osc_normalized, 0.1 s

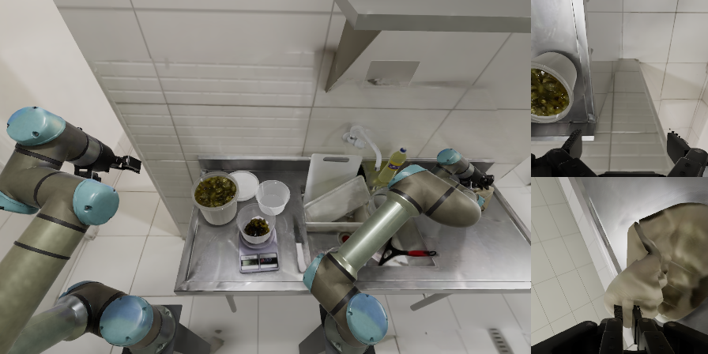R 554 -1086 101, -12 -84 -53, 43 44 -79, 11. L 371 390 415, 45 1 -89, 0 100 2, 88. Camera -130 -34 976, 65 -2 -76, -1 -100 2

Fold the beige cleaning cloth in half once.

[-0.038, -0.036, -0.011, 0.000, 0.000, 0.000, 1.00, 0.000, 0.000, 0.000, 0.000, 0.000, 0.000, -1.00]
